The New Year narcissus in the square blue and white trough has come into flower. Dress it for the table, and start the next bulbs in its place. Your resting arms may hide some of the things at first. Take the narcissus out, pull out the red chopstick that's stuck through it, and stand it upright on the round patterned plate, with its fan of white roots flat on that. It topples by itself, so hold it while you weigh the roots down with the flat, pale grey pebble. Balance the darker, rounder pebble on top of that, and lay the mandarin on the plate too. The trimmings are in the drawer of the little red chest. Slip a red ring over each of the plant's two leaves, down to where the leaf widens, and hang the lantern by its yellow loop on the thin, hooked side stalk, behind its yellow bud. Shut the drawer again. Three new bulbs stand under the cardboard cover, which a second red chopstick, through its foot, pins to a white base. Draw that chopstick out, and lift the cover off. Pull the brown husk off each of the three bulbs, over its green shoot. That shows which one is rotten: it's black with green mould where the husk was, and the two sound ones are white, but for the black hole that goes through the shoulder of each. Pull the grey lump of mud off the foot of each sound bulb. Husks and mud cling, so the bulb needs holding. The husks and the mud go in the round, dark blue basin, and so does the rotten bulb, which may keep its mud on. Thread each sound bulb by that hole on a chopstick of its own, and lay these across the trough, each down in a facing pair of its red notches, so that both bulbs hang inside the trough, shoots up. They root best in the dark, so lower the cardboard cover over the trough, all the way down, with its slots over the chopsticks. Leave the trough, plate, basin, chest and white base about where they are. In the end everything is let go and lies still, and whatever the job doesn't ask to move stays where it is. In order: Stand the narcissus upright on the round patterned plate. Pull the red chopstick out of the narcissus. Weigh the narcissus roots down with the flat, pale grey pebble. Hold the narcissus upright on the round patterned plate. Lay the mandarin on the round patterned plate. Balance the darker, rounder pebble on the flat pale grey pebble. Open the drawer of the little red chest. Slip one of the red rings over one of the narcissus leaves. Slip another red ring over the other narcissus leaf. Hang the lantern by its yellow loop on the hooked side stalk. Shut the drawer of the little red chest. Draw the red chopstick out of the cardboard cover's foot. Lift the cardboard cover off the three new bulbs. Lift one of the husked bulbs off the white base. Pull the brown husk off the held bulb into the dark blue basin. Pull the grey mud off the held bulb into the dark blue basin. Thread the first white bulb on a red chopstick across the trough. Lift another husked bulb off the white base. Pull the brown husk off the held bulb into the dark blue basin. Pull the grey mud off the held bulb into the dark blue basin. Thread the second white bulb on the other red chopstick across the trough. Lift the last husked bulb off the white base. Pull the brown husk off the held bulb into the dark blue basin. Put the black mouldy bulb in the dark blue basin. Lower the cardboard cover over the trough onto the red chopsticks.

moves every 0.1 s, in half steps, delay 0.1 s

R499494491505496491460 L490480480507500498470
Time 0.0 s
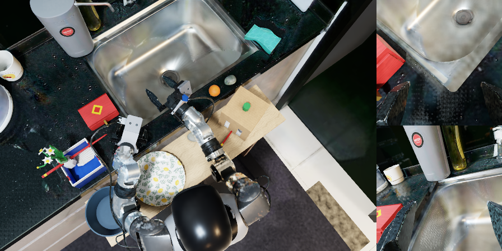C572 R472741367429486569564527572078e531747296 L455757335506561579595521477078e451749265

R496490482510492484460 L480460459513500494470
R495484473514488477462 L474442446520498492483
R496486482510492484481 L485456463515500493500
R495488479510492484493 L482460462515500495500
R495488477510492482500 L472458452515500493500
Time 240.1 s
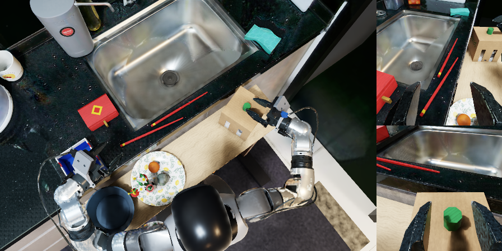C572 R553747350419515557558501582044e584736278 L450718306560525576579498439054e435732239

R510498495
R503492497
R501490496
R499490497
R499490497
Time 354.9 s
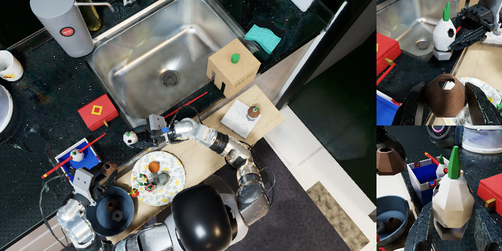C572 R454734315402507482482500598038e540739306 L445731293548535581587495451043e441740228

R501464498501476498490 L480560453490486511490
R502472501500484500490 L482538466493488513490
R504474501497484501490 L478538465492490512490
R502468501499480502490 L474548459489492513490
R501460503500478500490 L470562451485490512490e537492443
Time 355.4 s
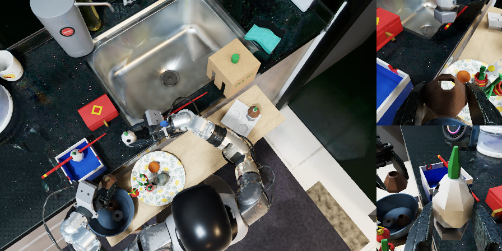C572 R454729314406508468468500595038e538734309 L442741285541543580590496456043e446742220

R502470505499484502490 L477542464490492511490e525486454
R503484503497492501490 L481544470490494511490
R501490503 L485552471488498509490
R500490500 L483574464480496510490
R500490500 L487558472482498509490
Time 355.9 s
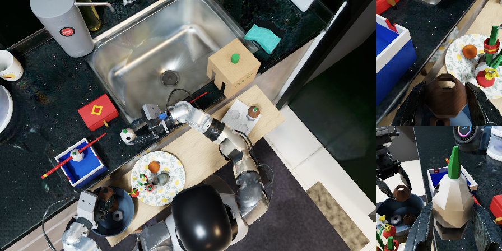C572 R454726315408508462462501592038e536729310 L438753278535553577591497460043e452742212

R500490500 L489560477485498507490e514488479
R500490500 L488570479485500507490e512490483
R500490500 L490576480485500505490
R500490500 L492568487492500506490
R500490500 L495562490494498504490
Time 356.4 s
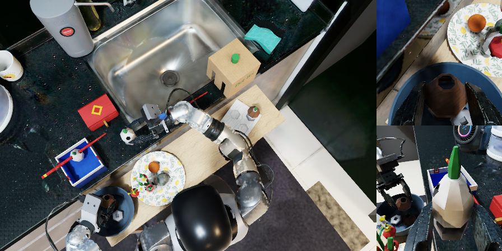C572 R454726315408508462462501592038e535729310 L437767274534561572591497459043e454742210

R500494500 L497552490495498502490
L498534493
L498528493
L498526493e501496496
L498526493e501496496
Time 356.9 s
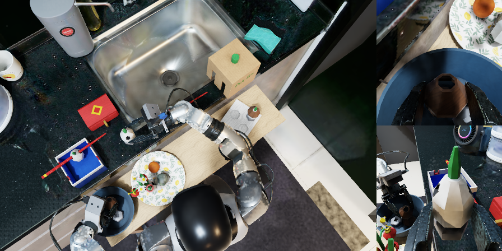C572 R454725315408508461461501592038e535729310 L437775274533562571592497460043e456744210

L498522493
L499518496
L500520494
L500520494
L498516493
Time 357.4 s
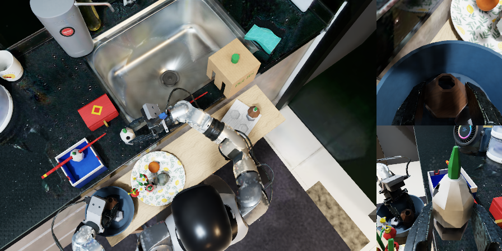C572 R454725315408507461461501592038e535729310 L437779274533562571592497460043e456744210

L498510493
L498506493
L498504493497500503514
L500504494497498503510
L500504494497498501508
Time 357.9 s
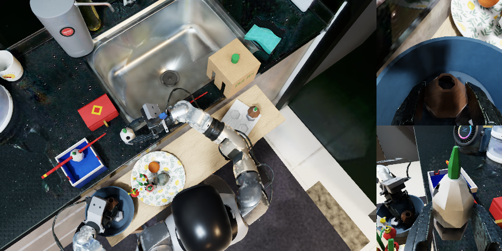C572 R454725315408507461461501592038e535729310 L437780274533562571592497460052e456745211

L499502496
L498502493
L498504493
L498502493
L498502493
L498502493
L498502493
L498502493
L498502493
L498502493
L498502493
L498502495
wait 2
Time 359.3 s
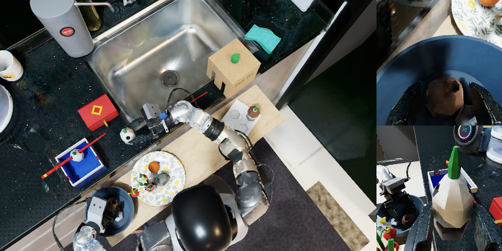C572 R454725315408507461461501592038e535729310 L437780274533563571592497460052e456744210

hold
L498456495
L497414490
L502382505512500496500
L505376521522498493500
L510378533532498488500
L514380539537498485500
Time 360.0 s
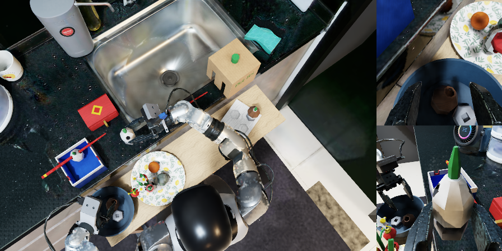C572 R454725315408507461461501592038e535729310 L436759275533557576592499461052e453740209

L521386548538506482500
L528394552536512481500
L534410565533518480500
L538422573529522478500
L537446575522524478500
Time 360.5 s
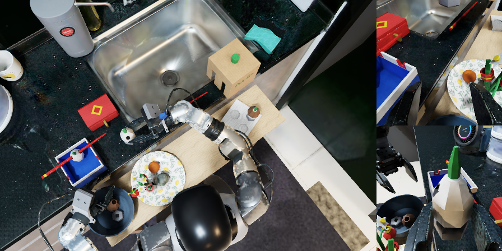C572 R454725315408507461461501592038e535729310 L443734290547527584587502450052e446740218

L530468566518520479500
L523482557513516481500
L516490539508512488500
L514494532505512491500
L513494528506512494500
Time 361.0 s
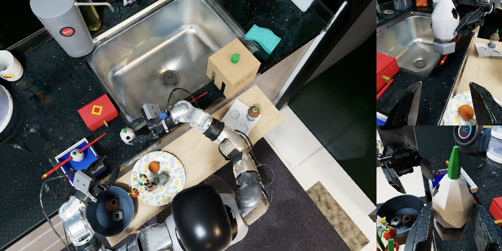C572 R454725315408507461461501592038e535729310 L447730300557516581582499442052e441740227

L513492528506512494500
L511494523506510494500
L508494520504508495500
L509494518506506496500
L509494516506508496500
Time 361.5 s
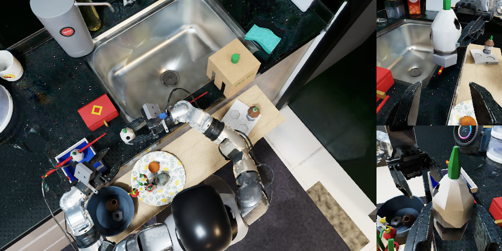C572 R454725315408507461461501592038e535729310 L448729305562511577578499437052e440741232

L509492516506508496500
L505494515503506497500
L503496510
L502498505
L501498503
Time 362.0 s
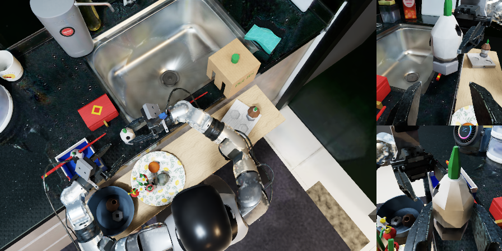C572 R454725315408507461461501592038e535729310 L450729307565508576576498435052e439741234

L501496503
L501496503
L501496503
L501496503
L501496503
L499496502
hold
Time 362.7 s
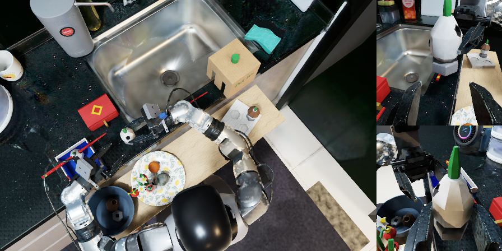C572 R454725315408507461461501592038e535729310 L450729307565508575576499435052e439741235

hold
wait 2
L516506516500502500500
L527512531500504500500
L529514531
L527514526
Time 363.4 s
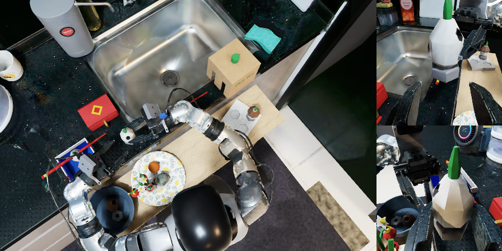C572 R454725315408507461461501592038e535729310 L453729311567507574574499433052e439742237

L524512523499502502500
L522508522
L517508519
L516504516
L511504510
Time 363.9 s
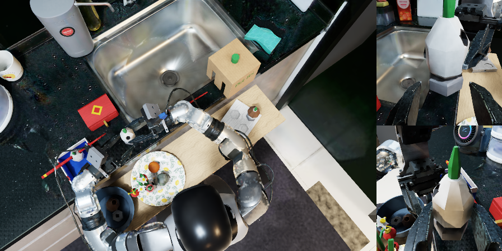C572 R454725315408507461461501592038e535729310 L457731315567507574574499433052e439743241

L511504510
L511504510
L514502513
L511502510
L507502505
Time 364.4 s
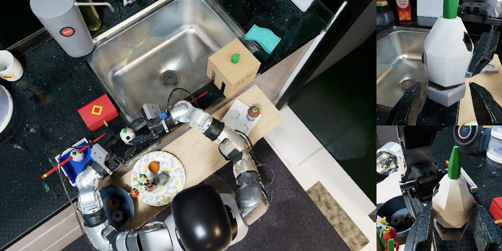C572 R454725315408507461461501592038e535729310 L459731318567507574574499433052e440744243

hold
hold
hold
L502500501500500500460
L502500501500500500460
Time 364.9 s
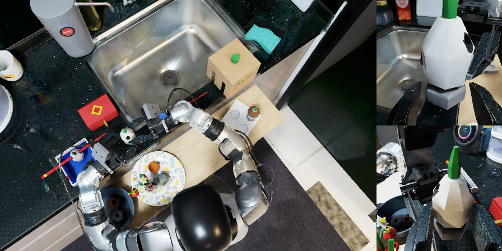C572 R454725315408507461461501592038e535729310 L459732318567508573574499432038e440744243

L502500501500500500462
L502500501500502500465
L502500501500502500465
L500500500500500500465
hold
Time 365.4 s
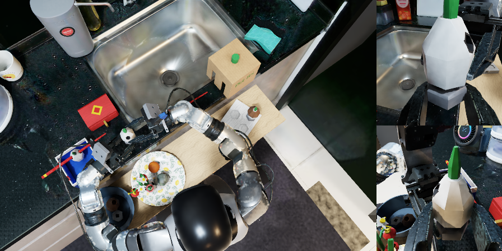C572 R454725315408507462461501592038e535729310 L459732318567508574574499433036e440744243

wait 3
R500490500 L500502500
R500484500 L500506500
R500478500 L500508500
R500480500 L500510500
R501476498 L500512500
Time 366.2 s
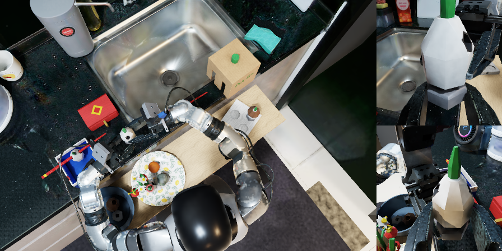C572 R454724315408509461461502592038e535728311 L460731318567506574574501433036e440744243

R501472498 L500516500
R501470498 L498518499
R501474498 L500514500
R500490500 L500506500
R500496500
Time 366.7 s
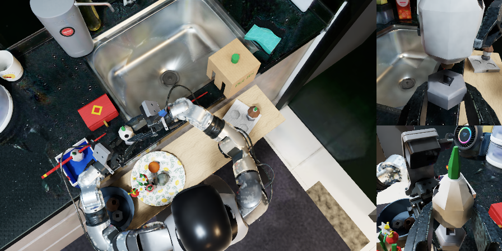C572 R454720315408507461461500592038e535726311 L459733318567508574574499433036e440745243

hold
hold
hold
L481500476
L463498453497500503490
L449490440497496503490
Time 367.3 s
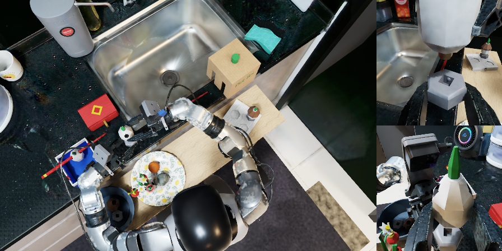C572 R454720315408507461461501592038e536726311 L457736314567510574574498433036e440744239

R515506512500512500490 L458484432495494507490
R531514526500522500490 L462488427490492511490
R539518528500526500490 L469488426488492517490
R539522528500528500490 L473494427487492519490
R541522529500528500490 L475500426487492519490
